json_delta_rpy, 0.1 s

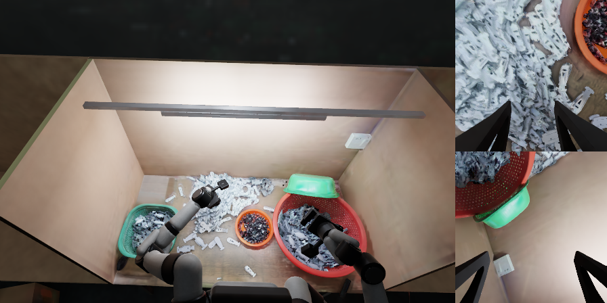R 277 -264 418, 77 1 -64, 33 85 41, 89. L 489 109 134, 21 -35 -91, -86 -51 0, 45. Camera -91 66 1234, 63 -1 -77, 1 -100 2

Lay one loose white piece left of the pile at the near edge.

{"left": {"position": {"x": 4.3, "y": 12.5, "z": -2.4}, "rotation": {"roll": -0.5, "pitch": -0.3, "yaw": 1.8}, "grip": 0.51}}
